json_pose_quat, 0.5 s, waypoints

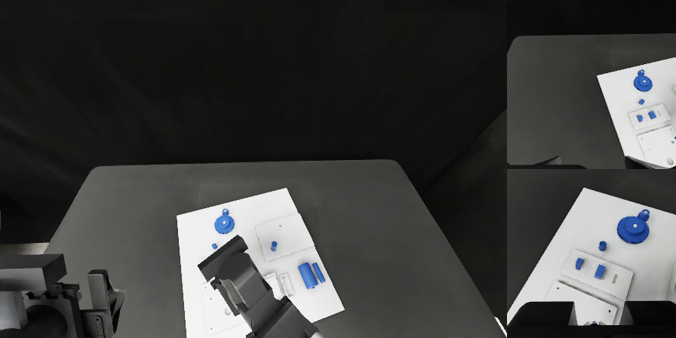R 378 26 70, 55 41 -73, 59 -81 -1, 9. L 341 243 228, 76 -2 -65, -3 -100 0, 74. Camera 269 -7 642, 63 -4 -77, -6 -100 1
{"right": {"position": [0.378, 0.026, 0.070], "rotation": [0.117, -0.884, -0.288, -0.349], "gripper": 0.009}, "left": {"position": [0.341, 0.243, 0.228], "rotation": [0.005, 0.909, -0.015, 0.417], "gripper": 0.074}}

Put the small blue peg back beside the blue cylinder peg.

{"right": {"position": [0.415, -0.005, 0.123], "rotation": [0.096, -0.906, -0.246, -0.332], "gripper": 0.000}}
